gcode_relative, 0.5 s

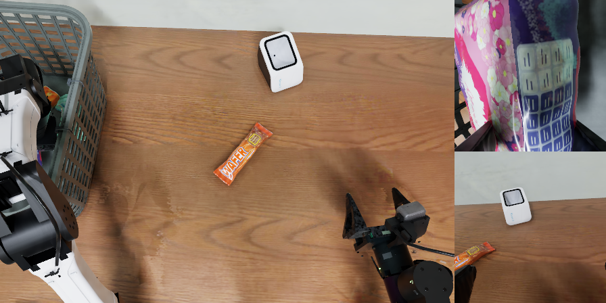R 247 -222 187, 98 17 -13, 16 -98 -9, 91. L 371 497 100, -9 48 -88, 23 -85 -48, 49. Camera 69 56 888, 36 0 -93, 2 -100 1

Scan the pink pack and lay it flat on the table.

T1 G91 G1 X17.3 Y35.1 Z28.8 A18.9 B10.6 C10.7 S91.0
T2 G91 G1 X4.0 Y-31.3 Z132.3 A3.8 B-11.4 C-18.3 S6.3
